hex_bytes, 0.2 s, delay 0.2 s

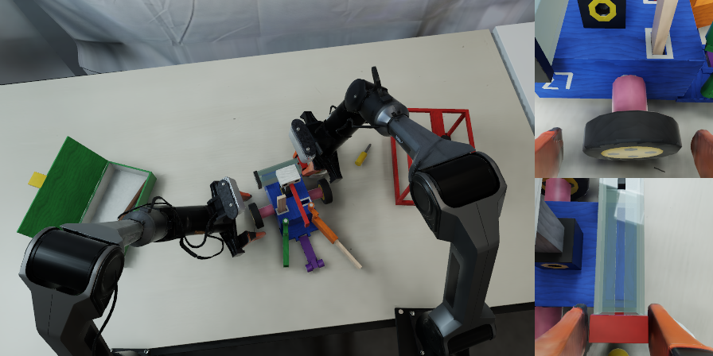R 47 792 365, -49 86 -17, -34 0 94, 31. L -64 836 262, 72 64 26, 34 0 -94, 80. Camera 867, -3 92 39, 100 4 0

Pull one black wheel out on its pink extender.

800800800800800800FFF7FD7FD8058017F47F599B
